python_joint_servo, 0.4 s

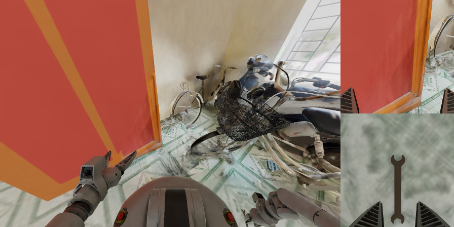R joints -66 -51 -12 -70 67 -53 -7, 180 -498 51, -2 0 -100, -27 -96 1, 46. L joints 127 -4 -9 -164 -6 17 -5, 339 266 546, 94 2 -35, 2 -100 0, 119. Base. Camera 39 23 978, 84 0 -54, 0 -100 0
right.servo_j([-1.145, -0.885, -0.216, -1.215, 1.161, -0.928, -0.128])
right.gripper.move(0.046)
left.servo_j([2.224, -0.064, -0.156, -2.868, -0.109, 0.300, -0.090])
left.gripper.move(0.119)
base.move(0.000, 0.000, 0.000)

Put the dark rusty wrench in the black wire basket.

right.servo_j([-1.005, -0.814, -0.330, -1.016, 1.056, -0.855, -0.029])
